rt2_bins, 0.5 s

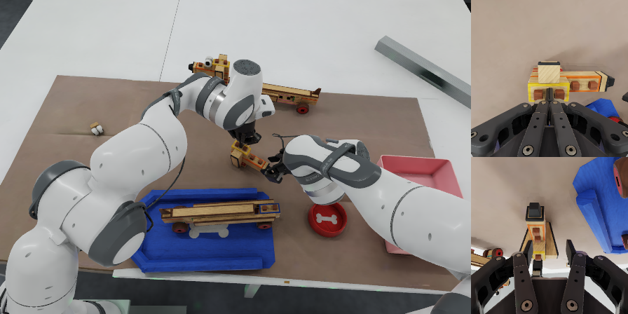R 486 -95 114, 30 57 -76, -89 46 0, 52. L 564 -5 114, -1 0 -100, -46 -89 1, 0. Camera 0 -1 975, 51 1 -86, 6 -100 2

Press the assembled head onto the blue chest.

0 128 128 128 128 128 128 92 125 131 193 113 113 108 133
